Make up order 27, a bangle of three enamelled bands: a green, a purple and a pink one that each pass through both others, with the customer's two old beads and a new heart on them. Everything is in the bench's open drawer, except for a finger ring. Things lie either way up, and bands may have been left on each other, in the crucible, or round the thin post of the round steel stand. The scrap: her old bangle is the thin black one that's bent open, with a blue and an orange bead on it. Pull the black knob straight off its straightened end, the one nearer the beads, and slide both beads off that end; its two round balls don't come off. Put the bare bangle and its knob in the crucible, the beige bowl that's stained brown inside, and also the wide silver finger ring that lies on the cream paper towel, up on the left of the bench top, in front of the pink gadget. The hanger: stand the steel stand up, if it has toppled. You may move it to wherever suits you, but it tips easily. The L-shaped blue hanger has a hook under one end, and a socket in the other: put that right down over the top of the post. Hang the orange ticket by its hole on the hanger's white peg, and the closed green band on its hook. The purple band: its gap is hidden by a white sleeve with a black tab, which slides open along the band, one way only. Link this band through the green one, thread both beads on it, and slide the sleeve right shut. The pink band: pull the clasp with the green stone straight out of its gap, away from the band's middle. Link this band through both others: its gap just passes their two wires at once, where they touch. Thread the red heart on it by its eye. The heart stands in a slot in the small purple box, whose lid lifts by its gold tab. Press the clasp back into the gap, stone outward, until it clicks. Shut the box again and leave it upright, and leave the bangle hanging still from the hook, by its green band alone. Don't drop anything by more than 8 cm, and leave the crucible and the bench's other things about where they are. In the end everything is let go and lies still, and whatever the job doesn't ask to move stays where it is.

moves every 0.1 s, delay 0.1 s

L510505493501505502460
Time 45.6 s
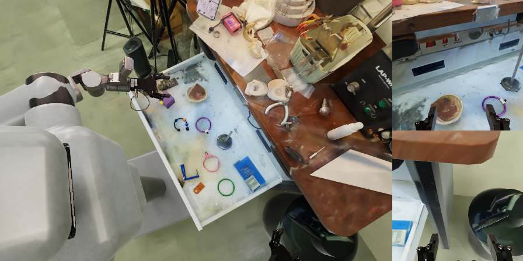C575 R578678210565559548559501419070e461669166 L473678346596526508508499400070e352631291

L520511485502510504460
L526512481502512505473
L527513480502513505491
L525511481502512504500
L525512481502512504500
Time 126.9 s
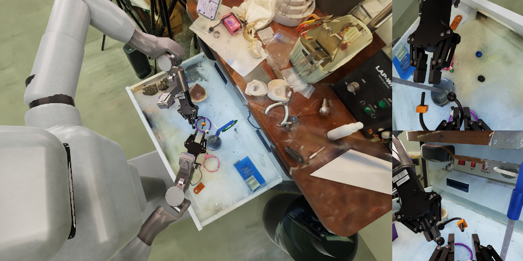C575 R504695304531513594595500468024e438669178 L495704315527562426413549508005e418608373

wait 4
R503501507501500501500
R505502513501501503500
R505500515502501503500
R504500513e514504505
R503501508e516504499
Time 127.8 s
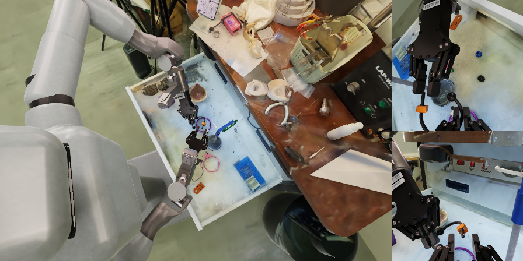C575 R506696309532512594594504467024e440670181 L495704315527562426413549508005e418608373

R501501506
R502501506500499501500
R503501507
R503500508e512502501
R502500508e514502500
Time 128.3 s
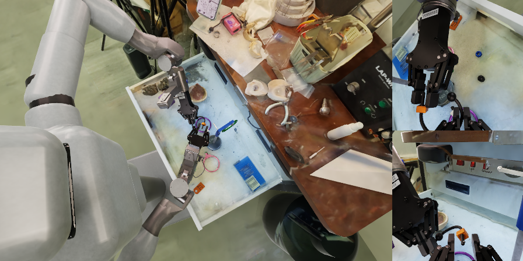C575 R507697312531512594595505468024e444671182 L495704315527562426413549508005e418608373

R501500504
R500500501
hold
hold
hold
R500500500500500500476
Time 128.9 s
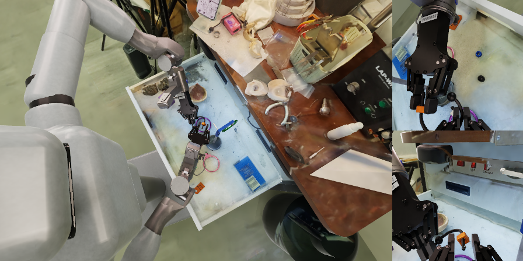C575 R508697314531512594595505468024e448672182 L495704315527562426413549508005e418608373

R500500500500500500476
R500500500500500500483
R500500500500500500483
R500500500500500500483
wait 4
R497499492
R494497485
R492496479
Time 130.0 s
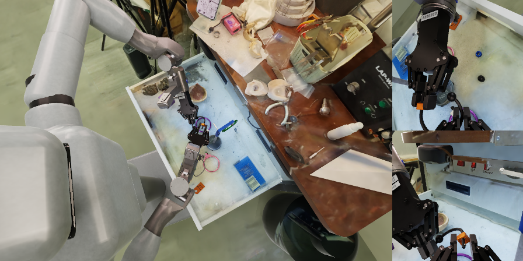C575 R507696312531512594595505468018e448672181 L495704315527562426413549508005e418608373

R492496477
R489503481494497501490
R486510486487494501490
R486510490485493500490
R484510493485492500490
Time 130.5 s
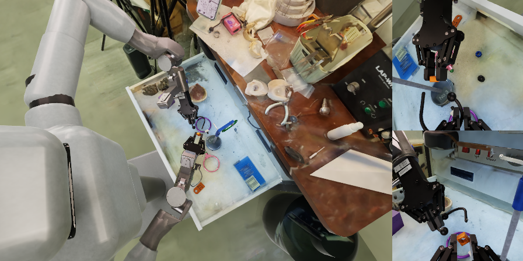C575 R502699303526525593596502472018e446669172 L495704315527562426413549508005e418608373

R484510494484492500490
R487509494484492500490
R487508495485491500490
R487509495485491500490
R487509495485492500490
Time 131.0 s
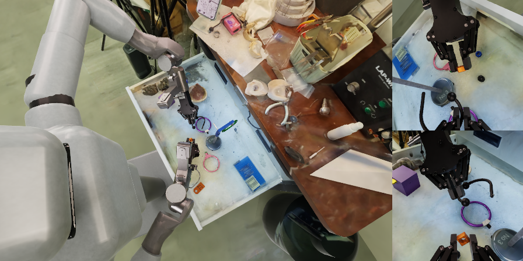C575 R494706299513550585599498486018e451669169 L495704315527562426413549508005e418608373

R487509495485492499490
R487509495484491499490
R487509495484491500490
R488508496485492500490
R488510497485492500490
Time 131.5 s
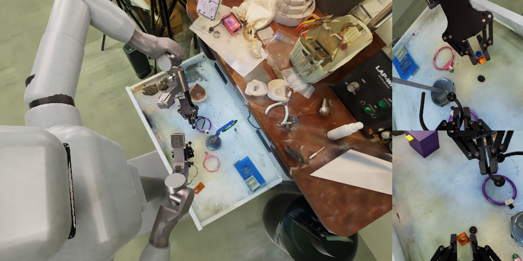C575 R486714294500576565600497503018e464671174 L495704315527562426413549508005e418608373

R488511496484491500490
R489510496485491499490
R495504500492495499490
R497505501494497499490
R497509499493497500490
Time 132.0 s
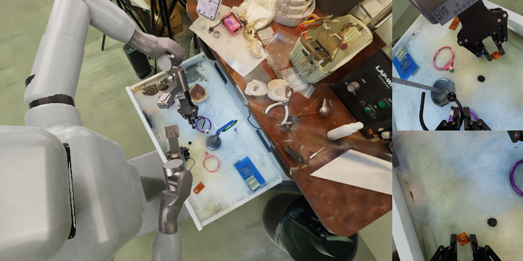C575 R481720291494589544599499516018e476671183 L495704315527562426413549508005e418608373

R496509500494497500490
R497505500496499500490
R497505501
R497506501498500501490
R499507500497500500490
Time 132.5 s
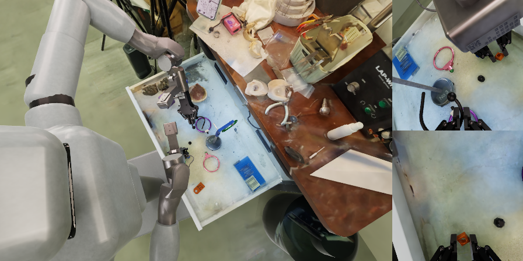C575 R480724290493593537598500519018e474672188 L495704315527562426413549508005e418608373

R500506501497500500490
R499505501
R499502501
hold
hold
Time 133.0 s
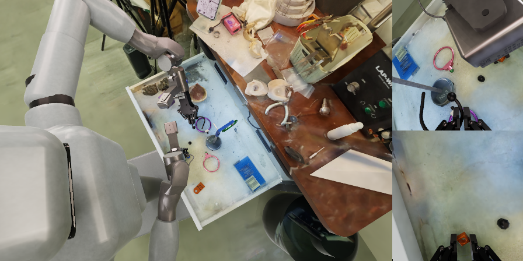C575 R479726290493594533598500519018e474672189 L495704315527562426413549508005e418608373

hold
hold
R500500500500500500514
R500500500500500500509
R500500500500500500507
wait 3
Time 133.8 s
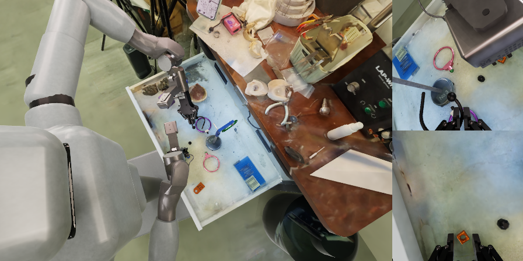C575 R479726291493594533598500519026e473672188 L495704315527562426413549508005e418608373

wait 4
R501491500505500500500 L499501510502497504495
R501481500510500501500 L498502521504495508495
R509477490514503502500 L497502529505493510495
R517478482516506502500e462498460 L497503534506492511495
R514488483510505501500e467498473 L498502524504495507495
R512491482509505502500 L499502522504495507495
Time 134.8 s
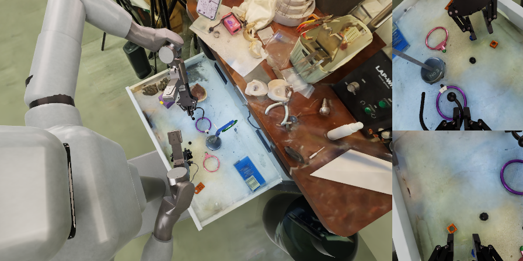C575 R484717288494585552599498515026e464672177 L494705327524570433406534502005e416606373

R518486480513506501500 L497504526505494510495
R519490479510506500500 L499502524504495507495
R517490479510505501500 L499502524504494507495
R521485479513506501500 L497503529505493510495
R520490479510506500500 L498502524504495508495
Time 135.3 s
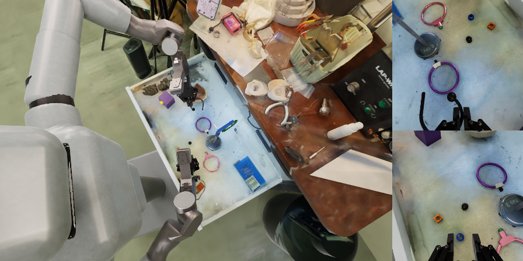C575 R493710280497571570600498506026e452668165 L492706338519578441402519494005e415605373

R516492481508505501500 L499502521504496507495e499503500
R515490484509505501500 L498503520504495507495e500504500
R516491484508505500500 L500501519503495505495
R511493487506503500500 L498502515502497505495
R507496492503502500500 L500501510502498503495
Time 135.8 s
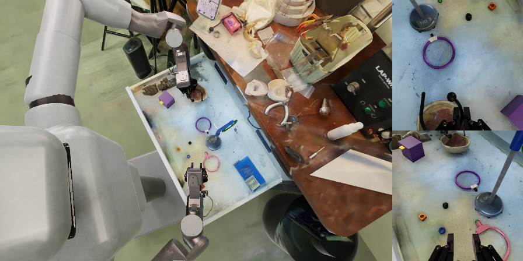C575 R501705273502559580600499498026e445664159 L491707348514583446401508487005e415605373

R506497494503502500500 L500501508502498503495
R505496494504502500500 L499500508501498503495
R505498493503502501500 L500500508501498503495
R504498495502501501500 L500501507501498502495
R505498495502501500500 L500501506501499502495
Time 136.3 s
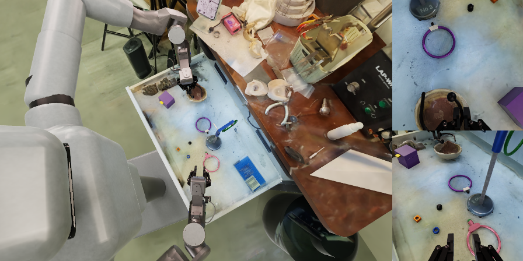C575 R504702269505554584600499494026e443662157 L491707352511585449401503483005e417605373

R504498495502501500500 L499501507501499502495
R504498495502501500500 L499500506502499502495
R503498497 L499500505
R501500498 L500500502
hold
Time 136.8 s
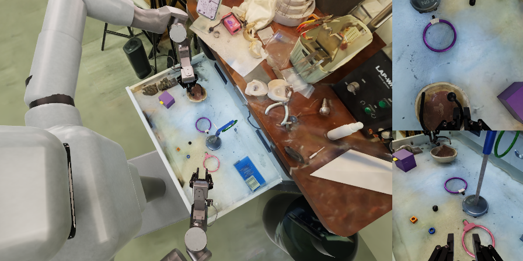C575 R506701267507551586600499492026e442662156 L491708355510586451402501482005e417604373

hold
hold
L499503501
L499506501
L500507501
L499507501
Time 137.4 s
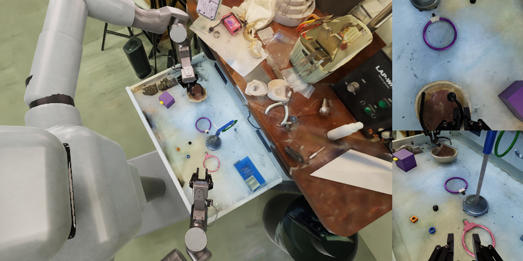C575 R506701267507551586600500493026e442662156 L491709356510587451402501482005e418605373

L500507501500500501495
L500507500
L500507500
L499507500
L499507500
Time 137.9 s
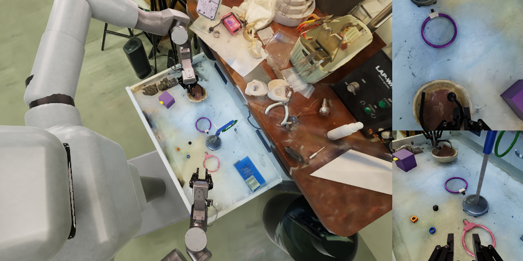C575 R506701267507551586600500493026e442662156 L491712356509587451402500482005e421606373

L499507499
L499507499
L499507500
L499504500
L499502500
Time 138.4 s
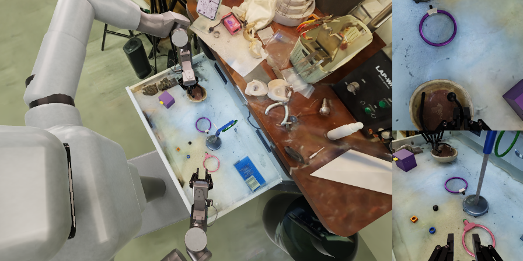C575 R506701267507551586600500493026e442662156 L491715356509587451402500482005e422607373

hold
hold
L500501499499500500514
L500501499499500500508
L499500500500500500505
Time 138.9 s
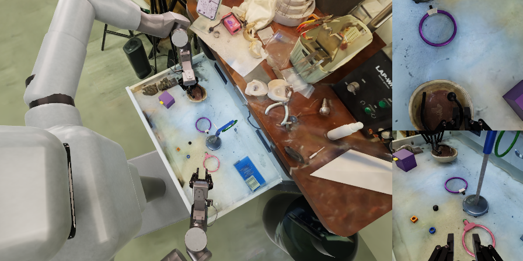C575 R506701267507551586600500493026e442662156 L491715356509586451402500482006e422607373

hold
hold
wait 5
L500488500
L500475500
L502477485504501500500
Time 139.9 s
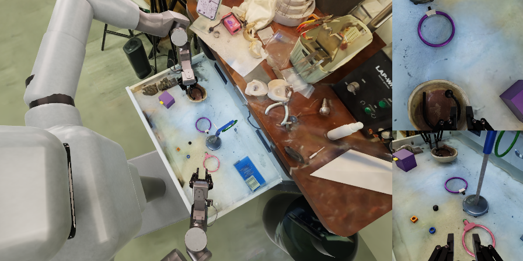C575 R506701267507551586600500493026e442662156 L490714356509586450402499482013e421606373

L504485471508503500500
L503490469506504499500
L502497470506504499500
L501503468508504500500
L500504464507505501500
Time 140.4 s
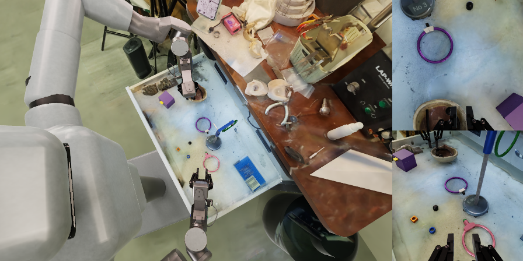C575 R506701267507551586600500493026e442662156 L491708345507592462401501485013e417603373

L500505464507505501500
L500506463509505500500e515507499
L499505464508505500500e516509499
L499505461506504501500
L500506462508504501500
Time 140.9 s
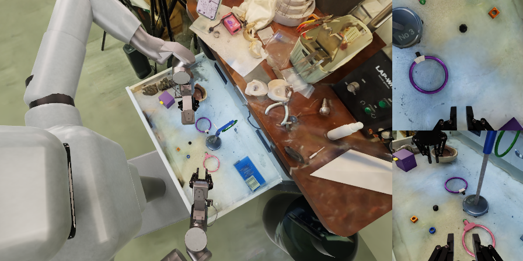C575 R506701267507551586600500493026e442662156 L492711328503597477400501491013e425605372

L500505464508505501500
L499505466507505501500
L500505469506504500500
L500504472505504500500
L500503478504504501500
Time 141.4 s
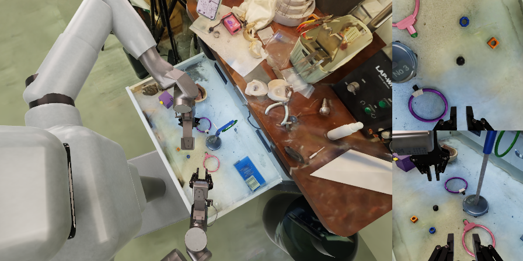C575 R506701267507551586600500493026e442662156 L492714314501599490400501496013e439607370

L500502485503503501500
L500501488503501500500e511508494
L500501488502501500500e509509495
L499502487501502500500
L500501491
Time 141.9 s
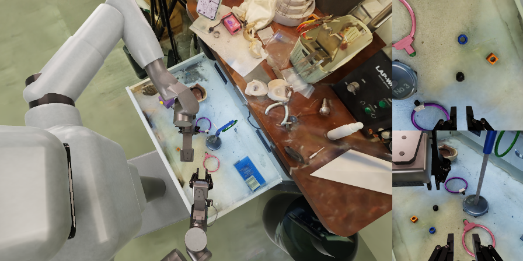C575 R506701267507551586600500493026e442662156 L492715306500600497400500500013e448611366

L500501491501501500500
L500501492502501500500
L500501491
L500501492501501501500
L500500495
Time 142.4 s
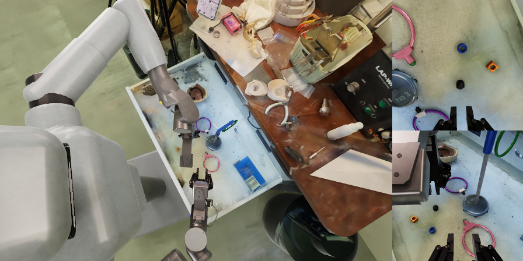C575 R506701267507551586600500493026e442662156 L492716303500600500400500502013e452612364

hold
hold
hold
L500508496500500500511
L500515493500500500511
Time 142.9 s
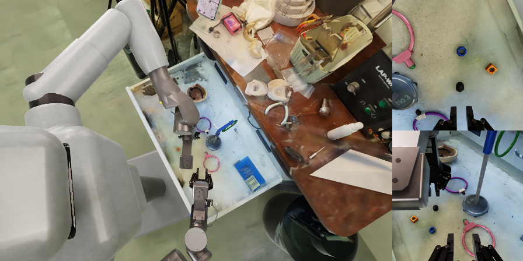C575 R506701267507551586600500493026e442662156 L492716302500600500400500502014e453613363

L498516492500501500507
L499513494
L499509496
L499508499
L499508499
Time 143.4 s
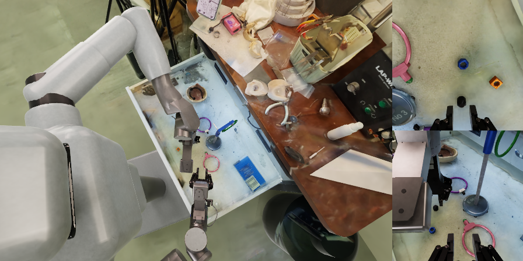C575 R506701267507551586600500493026e442662156 L492722299500600500400500503023e455617361

L499508499
L499507499
L499507499
L499507499
L499505499
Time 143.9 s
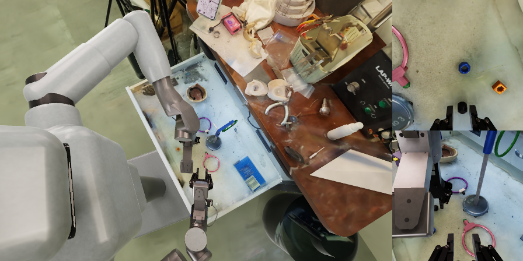C575 R506701267507551586600500493026e442662156 L493725299500600500400500502023e456619360

L499503500
hold
hold
hold
L499501500500500500476
L499500500500500500476
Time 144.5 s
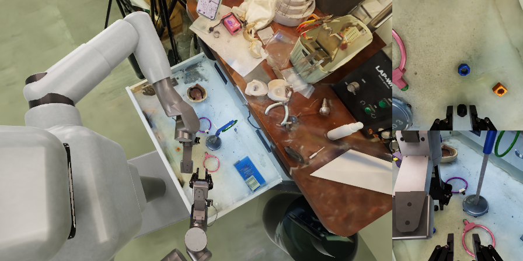C575 R506701267507551586600500493026e442662156 L492726299500600500400500503018e456619360

L500500500500500500487
L500500500500500500487
L500500500500500500487
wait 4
L500486501
L500473502
L504475515500501499490
L507483528500502499490
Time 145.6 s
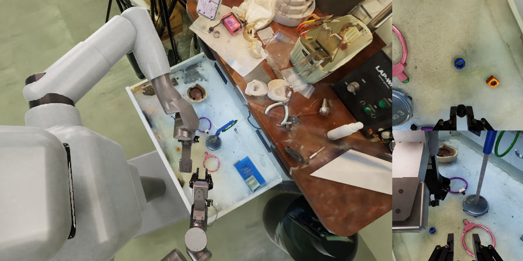C575 R506701267507551586600500493026e442662156 L492720300499600500400499503013e454616361

L505489533
L505492534500501500490
L505494536500502500490
L506496538501502499490
L506496537
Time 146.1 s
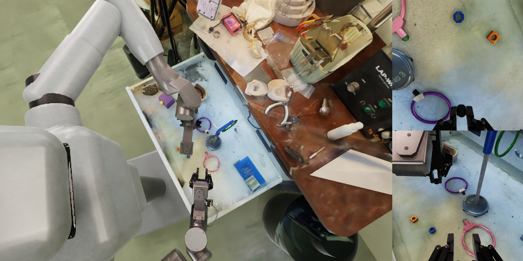C575 R506701267507551586600500493026e442662156 L494716316499600499400500508013e445608367

L505496537500501500490
L506495537
L506495538501501500490e480499506
L506496538501502500490e481500505
L506496535
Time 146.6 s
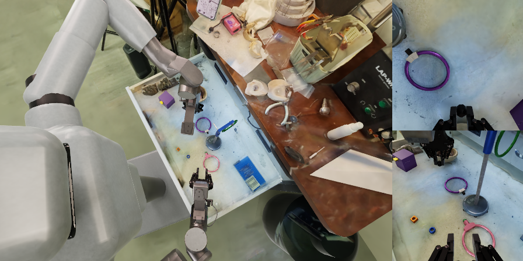C575 R506701267507551586600500493026e442662156 L495714335499600500401499512013e436604371

L505496534500501499490
L505496532
L504498527500501500490
L504498522
L502498515
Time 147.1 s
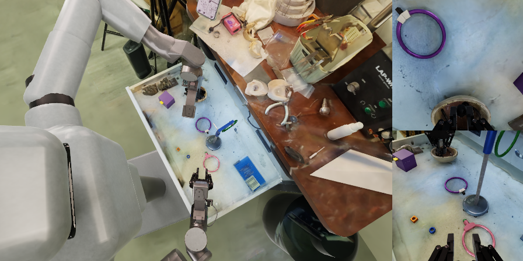C575 R506701267507551586600500493026e442662156 L497713349500600499401500515013e431603372

L502501512
L502503510
L502503510500501500490
L501502507
L501502507
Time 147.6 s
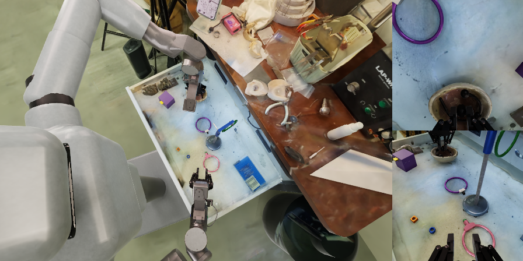C575 R506701267507551586600500493026e442662156 L498714355500600499401500515013e430603372

L501502506
L501502506
L501502506
L501502503
hold
